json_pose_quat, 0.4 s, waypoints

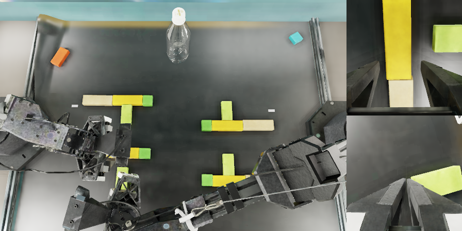R -157 153 30, 30 40 -86, 95 -25 21, 0. L -50 168 30, -1 -29 -96, -100 2 0, 43. Camera -134 0 704, 27 1 -96, 2 -100 -1
{"right": {"position": [-0.157, 0.153, 0.030], "rotation": [0.065, -0.749, -0.609, -0.252], "gripper": 0.000}, "left": {"position": [-0.050, 0.168, 0.030], "rotation": [0.105, 0.691, -0.708, 0.100], "gripper": 0.043}}

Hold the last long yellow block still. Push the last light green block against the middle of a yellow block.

{"right": {"position": [-0.158, 0.152, 0.020], "rotation": [0.062, -0.747, -0.612, -0.251]}, "left": {"position": [-0.049, 0.174, 0.020], "rotation": [0.097, 0.693, -0.708, 0.095]}}
